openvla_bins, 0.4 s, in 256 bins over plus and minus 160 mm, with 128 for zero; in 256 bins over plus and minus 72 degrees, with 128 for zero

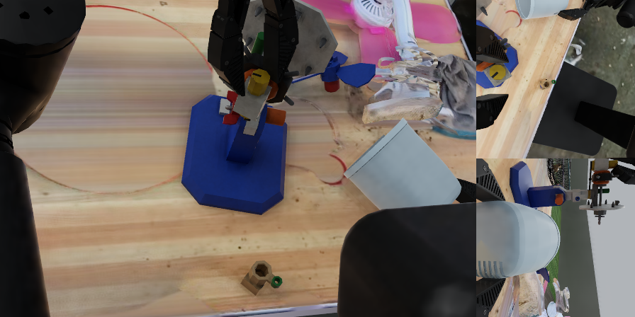R 267 58 986, -74 -62 28, 65 -54 53, 95. L 18 -91 749, 2 80 60, -82 35 -44, 43. Camera 850, 21 -50 -84

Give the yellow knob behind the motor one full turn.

128 128 128 128 128 128 200 133 122 121 137 112 105 104
